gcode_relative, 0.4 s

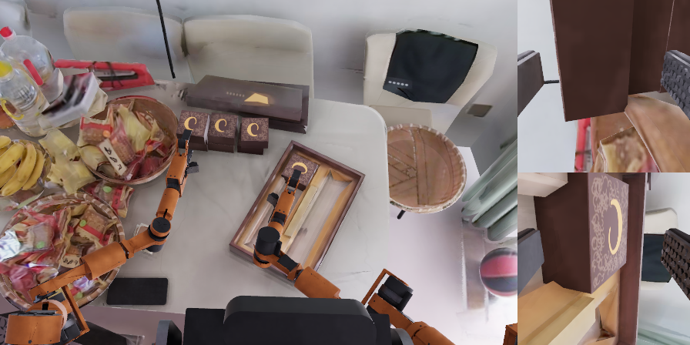R 591 -67 62, 87 -28 -41, 37 -19 91, 71. L 691 254 113, 95 -11 -28, -28 3 -96, 72. Camera -38 48 1364, 45 0 -89, 2 -100 2

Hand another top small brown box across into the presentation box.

T1 G91 G1 X0.0 Y0.0 Z0.0 A0.0 B0.0 C0.0 S72.6
T2 G91 G1 X9.0 Y-0.6 Z-3.0 A0.1 B0.0 C0.0 S72.6
